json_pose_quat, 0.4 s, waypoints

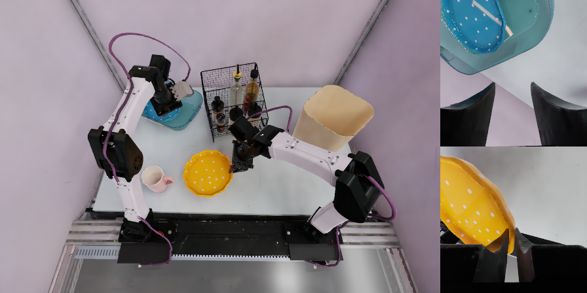R 209 -14 124, 18 37 -91, -6 -92 -38, 7. L 441 268 201, 38 1 -92, -82 -46 -34, 49. Camera -124 8 849, 51 3 -86, 1 -100 -3
{"right": {"position": [0.209, -0.014, 0.124], "rotation": [0.193, -0.976, 0.046, -0.085], "gripper": 0.007}, "left": {"position": [0.441, 0.268, 0.201], "rotation": [0.105, -0.837, 0.511, -0.165], "gripper": 0.049}}

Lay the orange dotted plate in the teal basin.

{"right": {"position": [0.250, 0.023, 0.164], "rotation": [0.247, -0.963, 0.053, -0.090], "gripper": 0.000}, "left": {"position": [0.376, 0.252, 0.221], "rotation": [0.044, -0.784, 0.601, -0.150], "gripper": 0.050}}
